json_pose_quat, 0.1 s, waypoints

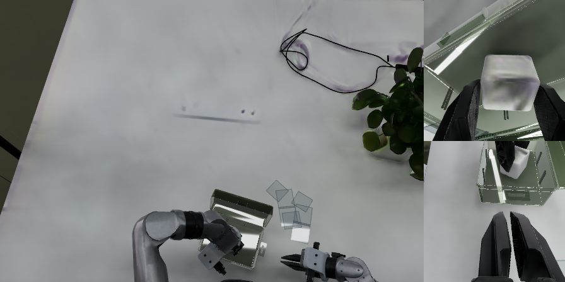R 185 -139 87, 13 86 -50, 99 -15 -1, 5. L 232 4 36, 15 -14 -98, 67 74 0, 43. Camera 60 55 1057, 42 3 -91, 9 -100 2
{"right": {"position": [0.185, -0.139, 0.087], "rotation": [0.329, -0.659, -0.562, -0.377], "gripper": 0.005}, "left": {"position": [0.232, 0.004, 0.036], "rotation": [0.094, 0.359, 0.928, -0.039], "gripper": 0.043}}

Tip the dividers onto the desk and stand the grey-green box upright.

{"right": {"position": [0.185, -0.139, 0.086], "rotation": [0.333, -0.659, -0.561, -0.375], "gripper": 0.004}, "left": {"position": [0.230, 0.005, 0.024], "rotation": [0.092, 0.359, 0.928, -0.036], "gripper": 0.027}}
